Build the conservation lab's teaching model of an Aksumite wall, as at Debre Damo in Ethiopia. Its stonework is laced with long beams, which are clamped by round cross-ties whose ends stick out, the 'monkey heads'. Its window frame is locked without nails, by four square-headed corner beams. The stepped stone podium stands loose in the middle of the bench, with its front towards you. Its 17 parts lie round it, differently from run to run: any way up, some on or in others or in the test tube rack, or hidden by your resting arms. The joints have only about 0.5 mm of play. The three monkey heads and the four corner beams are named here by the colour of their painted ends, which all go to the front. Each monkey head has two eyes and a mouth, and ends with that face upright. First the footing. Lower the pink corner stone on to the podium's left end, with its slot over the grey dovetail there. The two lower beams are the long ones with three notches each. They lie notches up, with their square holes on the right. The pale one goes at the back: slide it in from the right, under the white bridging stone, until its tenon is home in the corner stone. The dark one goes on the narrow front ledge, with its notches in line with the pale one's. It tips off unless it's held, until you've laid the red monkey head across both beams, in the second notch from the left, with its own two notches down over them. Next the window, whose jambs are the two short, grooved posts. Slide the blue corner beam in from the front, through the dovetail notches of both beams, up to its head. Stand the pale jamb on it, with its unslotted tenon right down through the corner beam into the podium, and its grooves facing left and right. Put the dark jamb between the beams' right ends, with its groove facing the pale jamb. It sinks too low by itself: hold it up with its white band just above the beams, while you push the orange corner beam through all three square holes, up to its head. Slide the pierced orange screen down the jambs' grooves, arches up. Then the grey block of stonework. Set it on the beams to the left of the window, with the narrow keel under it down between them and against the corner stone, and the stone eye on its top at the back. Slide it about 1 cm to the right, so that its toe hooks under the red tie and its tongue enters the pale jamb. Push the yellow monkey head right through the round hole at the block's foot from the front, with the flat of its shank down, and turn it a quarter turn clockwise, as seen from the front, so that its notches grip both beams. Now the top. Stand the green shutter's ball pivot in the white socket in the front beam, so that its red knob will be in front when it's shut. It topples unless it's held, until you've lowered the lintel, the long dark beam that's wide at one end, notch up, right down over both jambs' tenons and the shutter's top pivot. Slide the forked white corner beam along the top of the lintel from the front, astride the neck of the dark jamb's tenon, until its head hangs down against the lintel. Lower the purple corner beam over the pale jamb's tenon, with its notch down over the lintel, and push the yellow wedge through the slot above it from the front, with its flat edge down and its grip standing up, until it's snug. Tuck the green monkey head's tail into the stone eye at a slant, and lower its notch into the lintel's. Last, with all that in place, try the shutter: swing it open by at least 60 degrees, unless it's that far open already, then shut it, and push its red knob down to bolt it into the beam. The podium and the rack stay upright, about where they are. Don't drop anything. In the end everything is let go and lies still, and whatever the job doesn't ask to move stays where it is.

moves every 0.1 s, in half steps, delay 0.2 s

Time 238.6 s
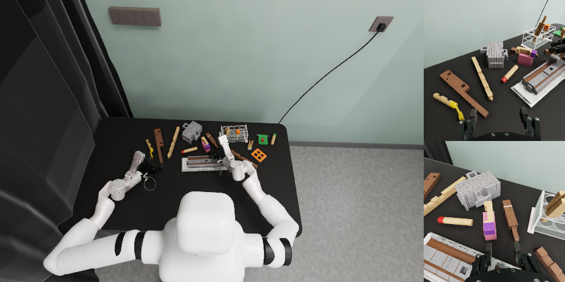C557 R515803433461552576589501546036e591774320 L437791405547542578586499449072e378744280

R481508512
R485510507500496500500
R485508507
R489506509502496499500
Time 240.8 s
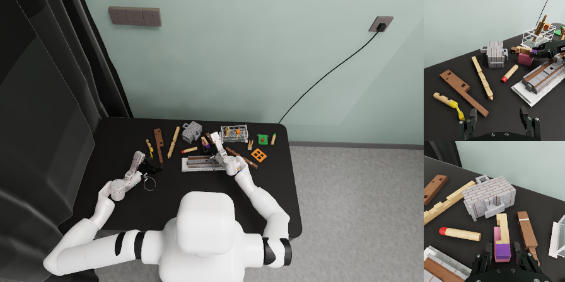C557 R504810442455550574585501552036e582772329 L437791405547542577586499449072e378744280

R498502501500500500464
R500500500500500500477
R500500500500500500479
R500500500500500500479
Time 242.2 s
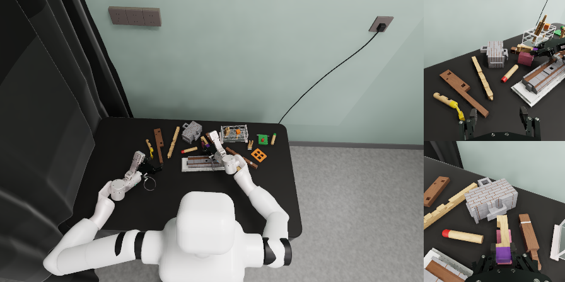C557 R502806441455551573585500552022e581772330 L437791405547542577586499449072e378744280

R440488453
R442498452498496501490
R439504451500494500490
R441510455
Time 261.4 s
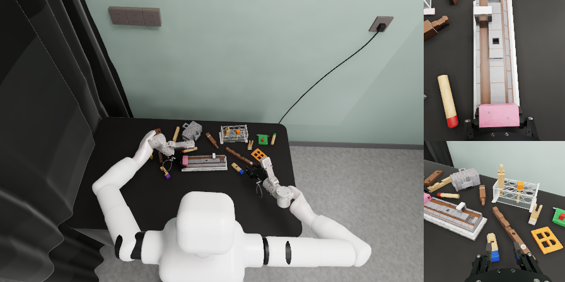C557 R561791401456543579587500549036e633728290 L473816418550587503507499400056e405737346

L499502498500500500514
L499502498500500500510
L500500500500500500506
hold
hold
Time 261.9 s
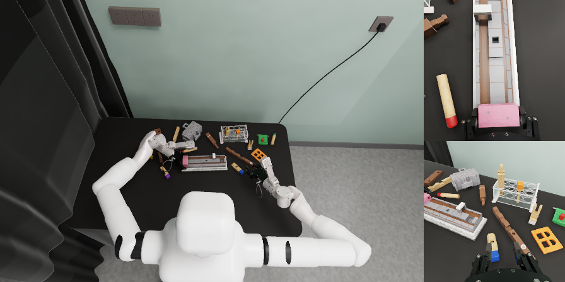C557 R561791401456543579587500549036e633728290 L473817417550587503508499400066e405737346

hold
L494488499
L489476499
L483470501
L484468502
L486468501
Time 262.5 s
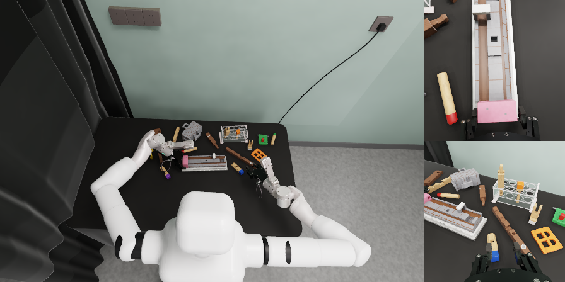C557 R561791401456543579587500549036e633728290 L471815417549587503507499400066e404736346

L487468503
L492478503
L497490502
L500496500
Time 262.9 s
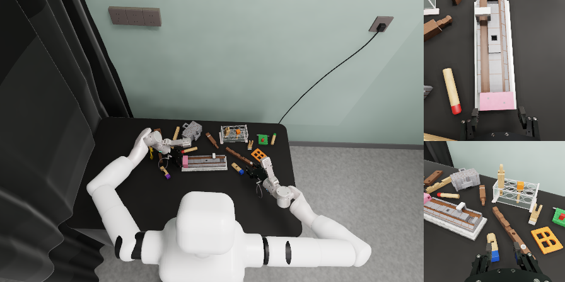C557 R561791401456543579587500549036e633728290 L468810417549587503507499400066e402734345

L500496500
L502496499
L503496500
hold
hold
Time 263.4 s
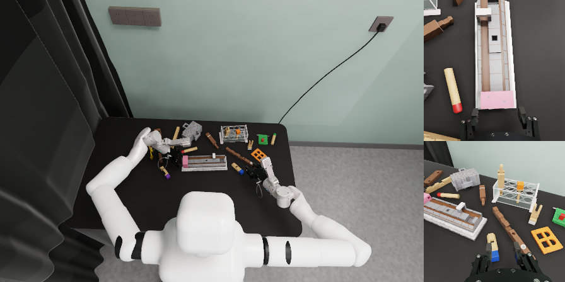C557 R561791401456543579587500549036e633728290 L468809417549587503507499400066e401734344

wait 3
L492496509505486496463
L484490515508472491463
L477496510509466488475
L479500509509466488493
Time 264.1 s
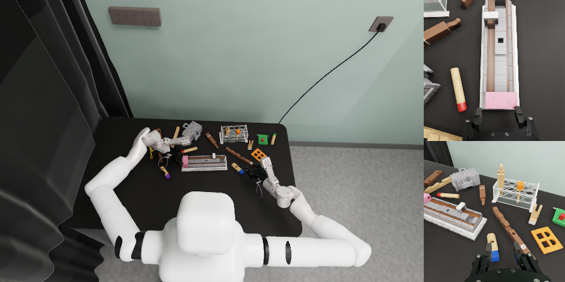C557 R561791401456543579587500549036e633728290 L467807420552585511518502402037e398734342

L481504508510466490500
L480504510510466490500
L481508508509466488500
L481510508509466488500
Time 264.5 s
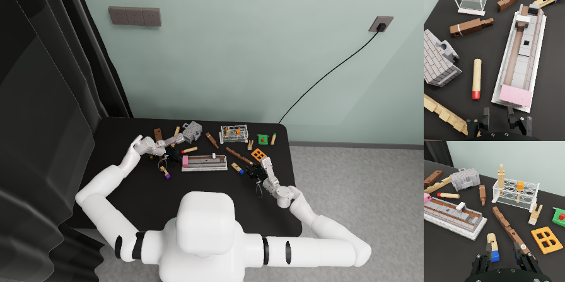C557 R561791401456543579587500549036e633728290 L463806423553580529540507408031e392737334

L481516508509466488500
L482516509510466490500
L482516506510466490500
L485516507509468488500
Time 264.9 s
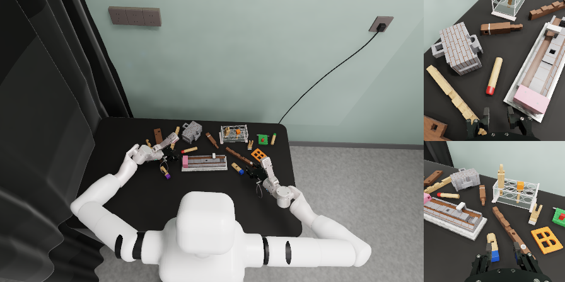C557 R561791401456543579587500549036e633728290 L459807427549572548563509423031e388741327

L483518508509468488500
L482518509509466488500
L483520508509466488500
L486522508509466488500
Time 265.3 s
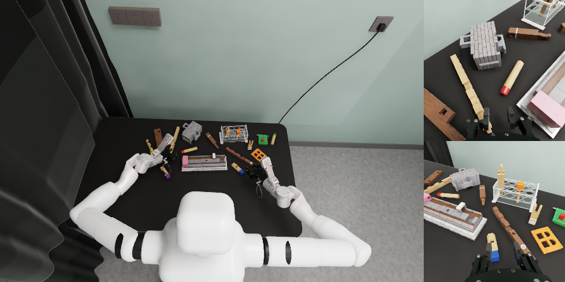C557 R561791401456543579587500549036e633728290 L454809431539563567583508444031e387747321

L491524507509468488500
L492524506507474489500
L495522504505480491500
L492520503503484495500e517530489
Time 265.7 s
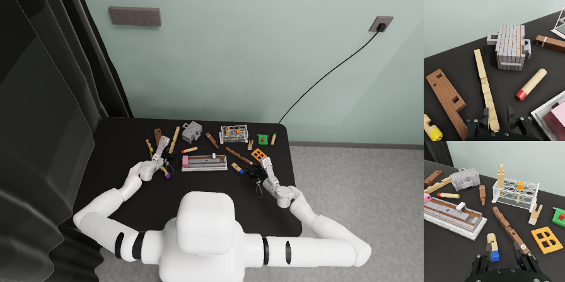C557 R561791401456543579587500549036e633728290 L451813433527556579594504465031e389753318

L494518502503488495500e515528490
L496518501503488495500
L494518502503486498500
L497516502502488496500
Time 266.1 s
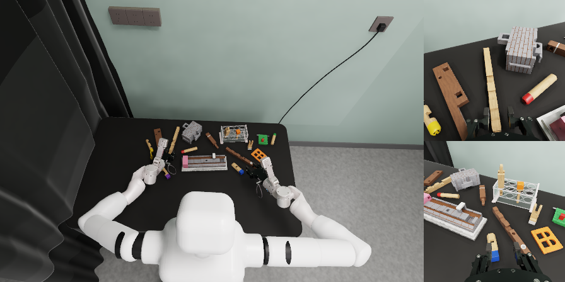C557 R561791401456543579587500549036e633728290 L449815435520552583597502475031e392758316

L497514502502490496500
L497510500502494499500
L502506499
hold
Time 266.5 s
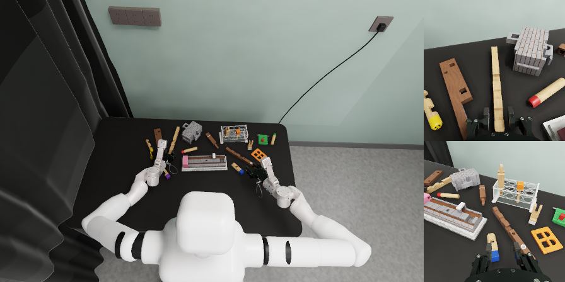C557 R561791401456543579587500549036e633728290 L448817436515551585598500482031e394760316

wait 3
L503510510
L504516518
L505512519
L504506518
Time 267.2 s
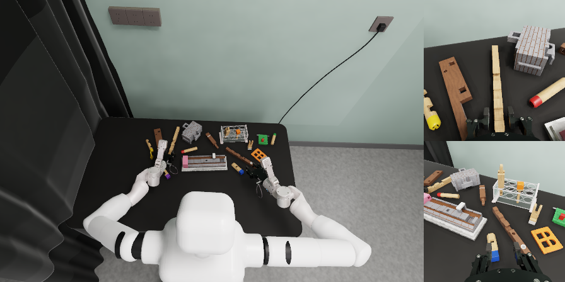C557 R561791401456543579587500549036e633728290 L448820437515551585598500482031e395761317

L502506516
L502506516
L503502510
L503502510
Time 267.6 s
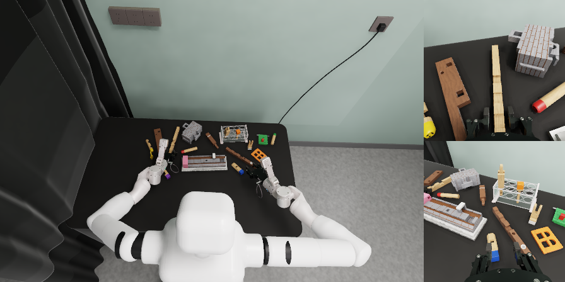C557 R561791401456543579587500549036e633728290 L449822440515551585598500482031e398762319

L503504513
L504506515
L503502510
L502498503500500500469
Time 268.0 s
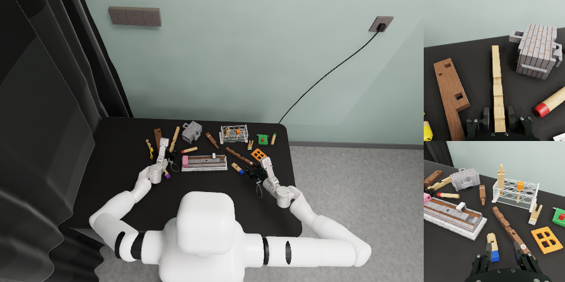C557 R561791401456543579587500549036e633728290 L449823442515551585598500482031e399763320

L501498502500500500469
L501498502500500500481
L501498502500500500485
L501498502500500500485
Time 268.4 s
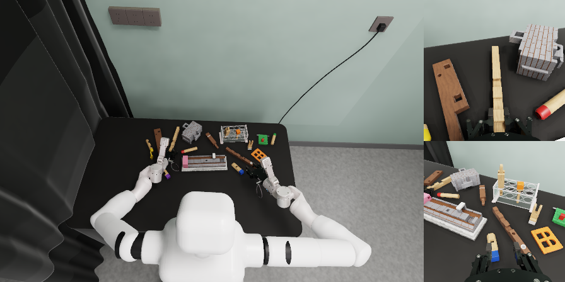C557 R561791401456543579587500549036e633728290 L449823443515551585598500482016e400763321

L500498500500500500485
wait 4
R488496504500490490494 L500480497
R477492506501478479494 L501460494
R471482512503474478500 L502438486502504499490
R473482514500474477500 L505430478503506500490
R483484514502484486500 L502450483
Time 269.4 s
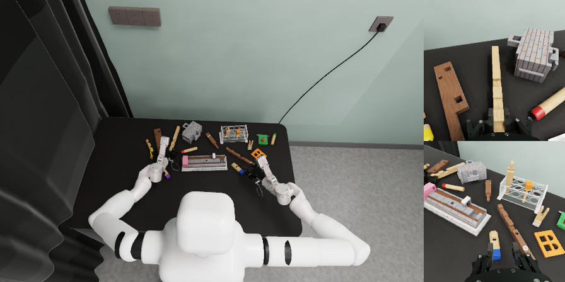C557 R558791401452548574581492558031e632729291 L450818441516551584598500482016e398761320

R484484512503486488500 L510454477503506500490
R483492508500482484500 L512448467501508502490
R479486512500482484500 L514438463502510503490
R487488510501490492500 L508462478503508500490
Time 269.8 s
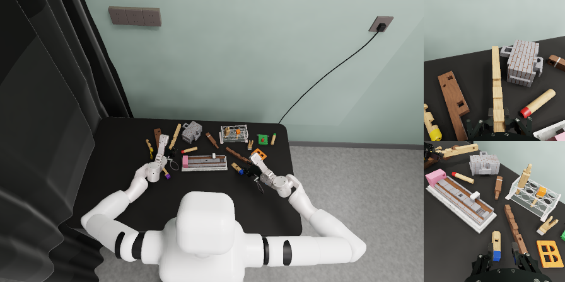C557 R554789402449555566570482569030e631732294 L452807437519550584597501478016e392757318

R486488508501490492500 L512468473504510502490
R485492507502484486500 L520462461502512503490
R476488509502480483500 L527450453504516505490
R479490509500482484500 L530454451504518505490
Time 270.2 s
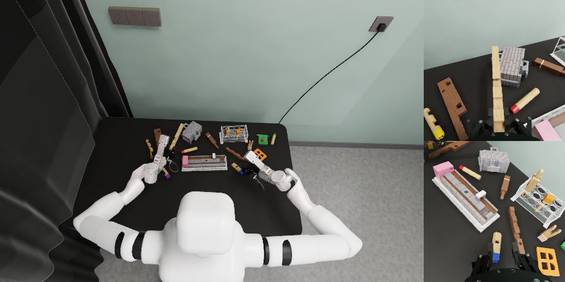C557 R551788404448560561561476576030e630735298 L455798431524549584596503471016e388753314

R477488510500482484500 L533460448504520505490
R479488509499482483500 L538462447505522506490
R476488509500482484500 L539468446503522508490
R477488510500480484500 L541472445503524508490
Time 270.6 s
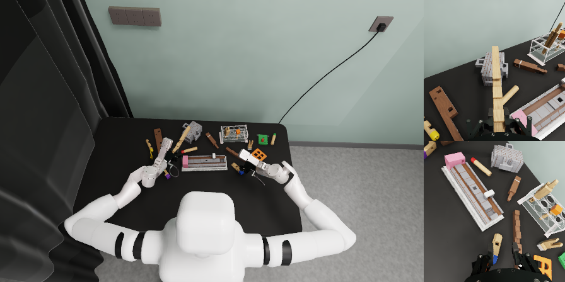C557 R547786405448568552545469584030e628738305 L463787420535547581590507457016e382747310

R478490507500480484500 L542468447505524506490
R486490508501490492500 L522480470502512503490
R485492507500490490500 L524482469502512503490
R484494505500484484500 L532476457502518506490
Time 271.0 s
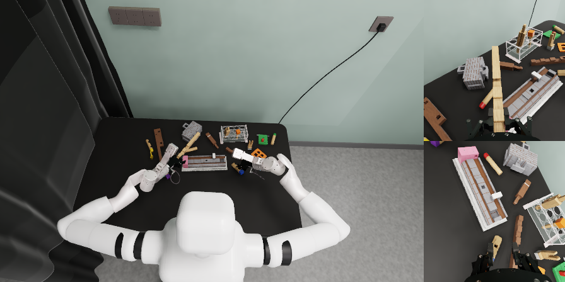C557 R543785406449572547531465588030e625739312 L470782410545547576582512445016e379742308

R475490507500480484500 L543468445503524508490
R485492507500488490500 L524480469504514505490
R485492507501488489500 L526492469504514505490
R482492506500482484500 L541498458503520508490
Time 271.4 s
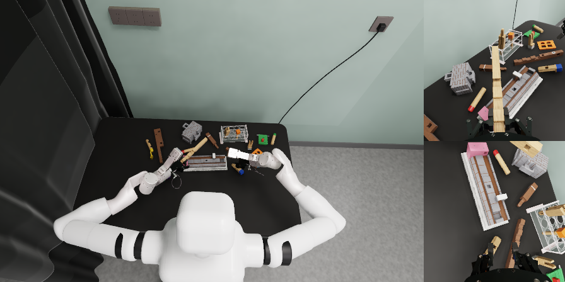C557 R540784407452578541518464591030e622738319 L477778402552548571575515435016e378740307

R478490507500480484500 L549498449501524507490
R479488509500482484500 L544522465502520506490
R478490507499482483500 L541546478504518505490
R476490509501480482500 L538560480500516503490
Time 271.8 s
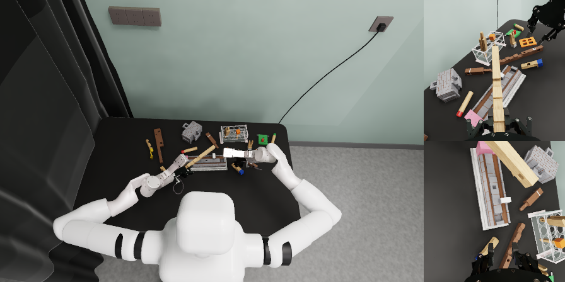C557 R538783407456583535505463593030e620736325 L484778394558549565565520427016e378739307

R485492507501488489500 L523540487497510502490
R482492506500484487500 L508516494
R476492509498476478500 Le503510495
R467486510500470474500 Le503510495
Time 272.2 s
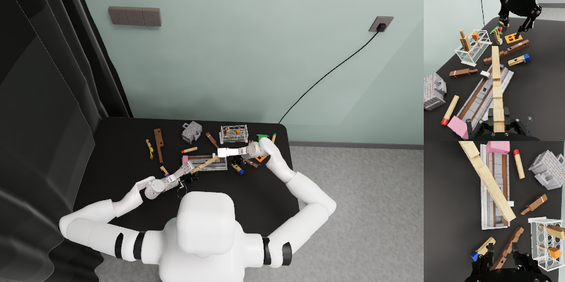C557 R535781408462587530490463593030e615733332 L490786391563550559558522421016e380743309

R467484510500470474500e457438555
R470486511501474476500e459432548
R480488513503478478500
R483490508501482482500
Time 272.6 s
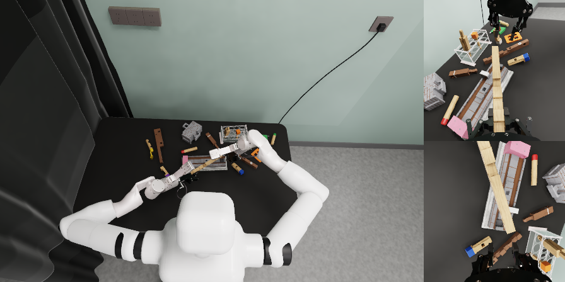C557 R529780410471593522466468589030e607726342 L490787391563551559557522421016e381744309

R489494506500490490500
R491496505501492492500e481456512
R491496505500488490500e478446515
R491492507502486486500
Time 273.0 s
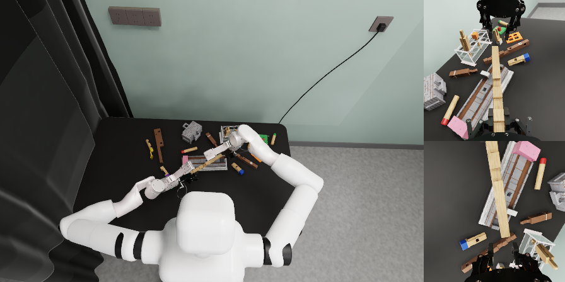C557 R525778411479596519453473584030e600718348 L490787391563550559557522421016e381744309

R489492509502488486500
R488496504500490490500
R494496502499494496500e485470504
Re494474499
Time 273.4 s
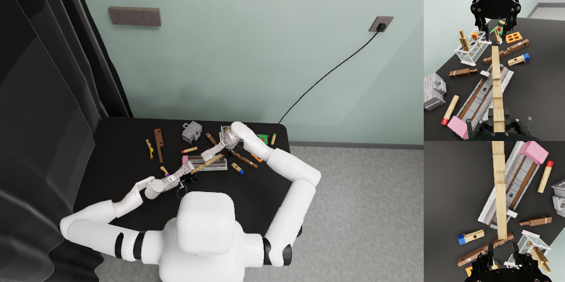C557 R524777412485597518445476580030e596712350 L490787391563550559557522421016e381744309

R504498505
hold
hold
hold
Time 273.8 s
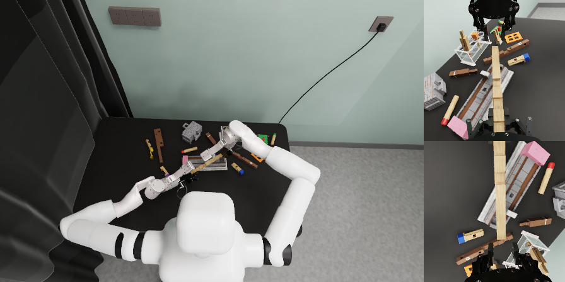C557 R523777412486597518443477579030e595709350 L490787391563550559557522421016e381744309

hold
R498516501
R498528504
R498528501
R498522501e491478502
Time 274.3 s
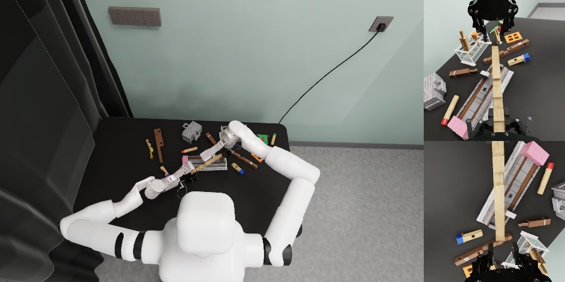C557 R523778412486597518443477579030e594709351 L490787391563550559557522421016e381744309

R498520504e490472500
R505516506
R502512503
R498512501
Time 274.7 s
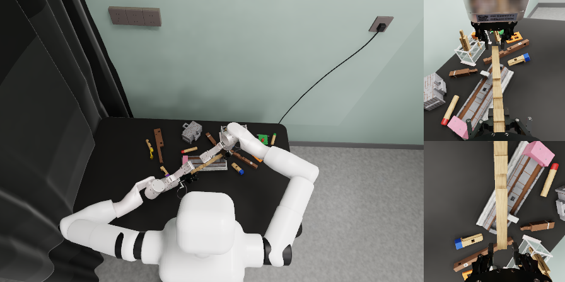C557 R522783413486597518443477579030e593707351 L490787391563550559557522421016e381744309

R498516501e491486502
R498518501e491482502
R504510505
R502502503502500499470
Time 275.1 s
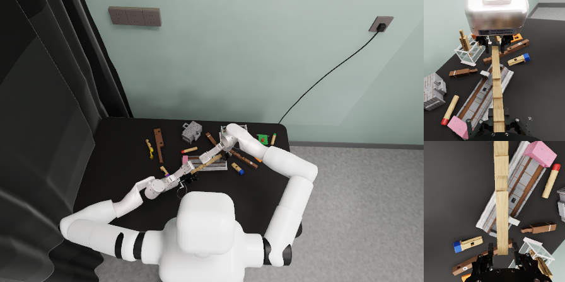C557 R522786413486597518443477579030e592706352 L490787391563550559557522421016e381744309

R501500502500500500470
R502500499500500500482
R502500499500500500485
R500500500500500500485
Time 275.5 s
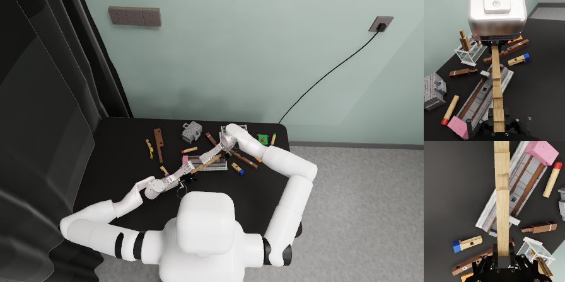C557 R522786414486597518443477579016e591705352 L490787391563550559557522421016e381744309

R500500500500500500485
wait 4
L500500500500500500514
L500500500500500500512
L500500500500500500509
hold
hold
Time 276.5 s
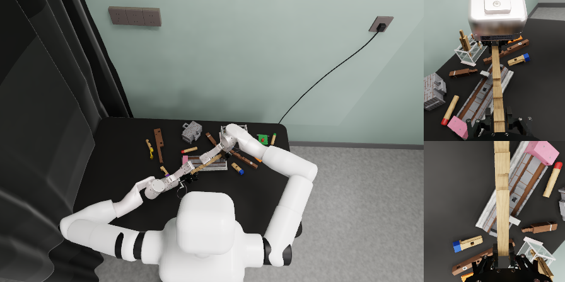C557 R522787413486597518443477579016e591705352 L490787391563550559557522421026e381744309

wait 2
L490492490
L478482479
L472476474
L472478474
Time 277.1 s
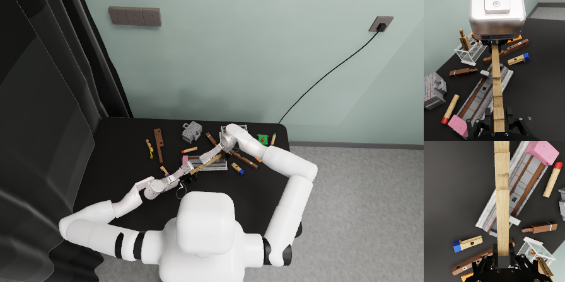C557 R522787413486597518443477579016e591705352 L488785389563551559557522421026e379742307

L483488485
L495496494
hold
hold
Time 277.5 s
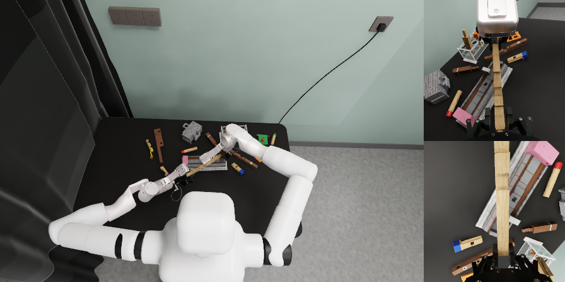C557 R522787413486597518443477579016e591705352 L484783386562551559557522421026e376737303

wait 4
R527510509497508500490
R555518521495516497490
R568524525492518496490
R566524522493518498490 L473504511499492496500
R570524521493520498490 L448508521499486493500
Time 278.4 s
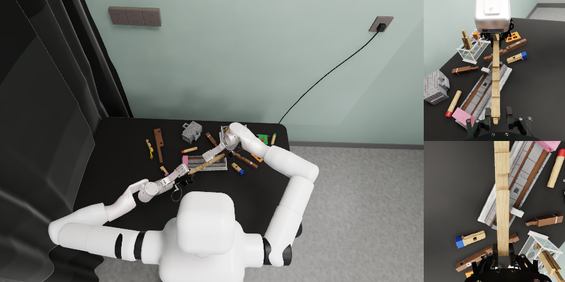C557 R530789417489598516449480584016e593706351 L484782386563551559557522421026e376736302

R569524520492520496490e503494498 L434516526498484494500
R571516516492518499490e506490495 L433518525497486492500
R576506516494514499490 L431518526497486492500
R575502515493514501490 L433518528496484495500
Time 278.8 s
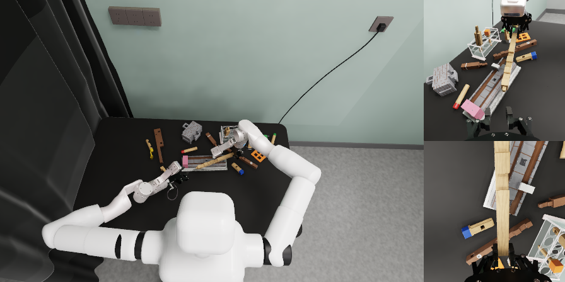C557 R541793420491599512459485590016e595707350 L476783390561547564565517426026e374732299

R573498511492512503490 L434516526496484495500
R573492509492510506490 L433516528497486492500
R572490507493510508490 L434516526497486492500
R564504513494514502490e502494499 L431518526497484492500
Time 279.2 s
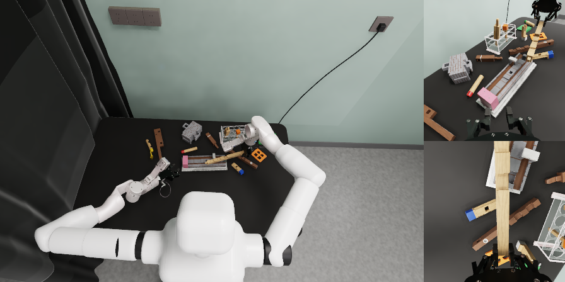C557 R555792422490599508466489593016e597707349 L463786395557545569573512432026e373727296

R556518517493518498490e483498511 L431518526497484492500
R550520519493518495490 L436518522496486495500
R532530518494518492490 L436516522498486494500
R517540515494518489490 L440516521497486492500
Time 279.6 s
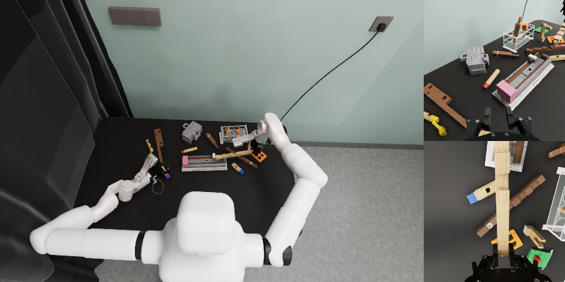C557 R568793425489599505478493597016e597707349 L449788401551543574581505441026e372723294

R506540511494516489490 L446516519496488495500
R506530508495512491490 L460512514498492497500
R505528506497508492490e467508516 L478508507
R507528505496508495490e470506514 L491506502
